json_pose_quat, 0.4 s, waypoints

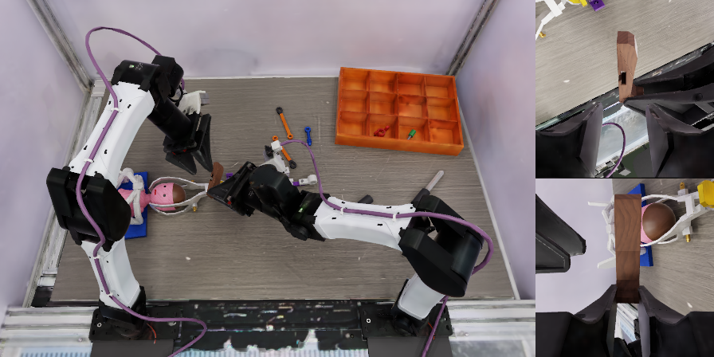R 252 114 170, 59 70 -40, -7 -45 -89, 20. L 298 146 210, -8 -45 -89, -11 -89 45, 41. Camera -162 -9 962, 49 1 -87, -1 -100 -2
{"right": {"position": [0.252, 0.114, 0.170], "rotation": [0.487, -0.816, 0.192, -0.247], "gripper": 0.020}, "left": {"position": [0.298, 0.146, 0.210], "rotation": [0.231, 0.971, -0.064, -0.025], "gripper": 0.041}}

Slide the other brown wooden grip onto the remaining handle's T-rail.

{"right": {"position": [0.252, 0.112, 0.171], "rotation": [0.485, -0.816, 0.193, -0.247], "gripper": 0.000}, "left": {"position": [0.296, 0.125, 0.173], "rotation": [0.242, 0.968, -0.068, -0.023]}}
